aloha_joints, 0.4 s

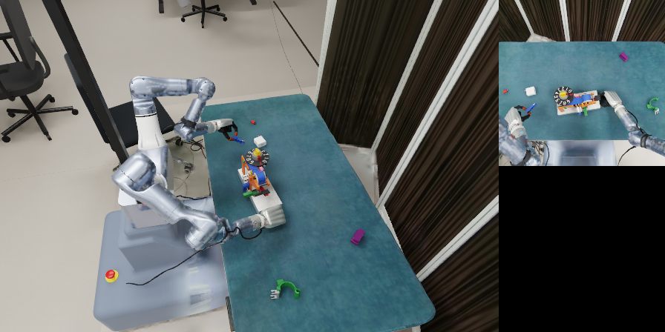R joints 41 -99 15 -66 -66 40 7, 433 -126 18, -15 83 -54, 98 17 0, 0, tips -15 102 93, -38 109 128, -34 77 77, -48 82 64, -65 80 58. L joints -80 -97 7 -115 -37 107 -27, 356 283 98, 51 -39 -77, 61 79 0, 17, tips -6 102 111, 12 114 144, 13 82 71, 32 78 72, 49 80 66. Camera 225 -829 1142, 12 65 -75, 98 -19 -1
[-1.398, -1.694, 0.126, -2.008, -0.654, 1.872, -0.470, 0.16, -0.006, 0.102, 0.111, 0.012, 0.114, 0.144, 0.013, 0.082, 0.071, 0.032, 0.078, 0.072, 0.049, 0.080, 0.066, 0.712, -1.726, 0.260, -1.156, -1.158, 0.700, 0.116, 0.00, -0.015, 0.102, 0.093, -0.038, 0.109, 0.128, -0.034, 0.077, 0.077, -0.048, 0.082, 0.064, -0.065, 0.080, 0.058]

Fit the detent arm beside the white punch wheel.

[-1.449, -1.593, 0.363, -2.120, -0.322, 1.788, -0.469, 0.00, -0.006, 0.102, 0.111, 0.012, 0.114, 0.144, 0.013, 0.082, 0.071, 0.032, 0.078, 0.072, 0.049, 0.080, 0.066, 0.717, -1.731, 0.260, -1.167, -1.156, 0.699, 0.110, 0.00, -0.016, 0.102, 0.093, -0.038, 0.109, 0.128, -0.034, 0.078, 0.077, -0.048, 0.082, 0.064, -0.065, 0.080, 0.058]
